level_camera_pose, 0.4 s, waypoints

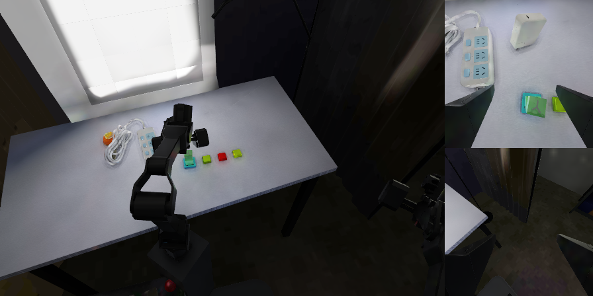R 475 590 306, 44 65 62, 82 -1 -57, 86. L -152 760 635, -16 81 57, 97 1 26, 86. Camera 864, 0 78 63, 100 0 0
R619647327544565562582499443086 L462690409484581557597501526086

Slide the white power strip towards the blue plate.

R619647327543565562583499444086 L430702417486593535592499539086
